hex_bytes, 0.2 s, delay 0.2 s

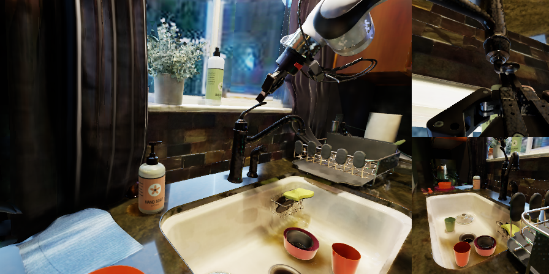R 187 -7 697, -48 83 29, -53 -1 -85, 6. Camera 310, 1 20 98, 100 -7 0

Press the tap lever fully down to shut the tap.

8578048047FD7FE804ED9
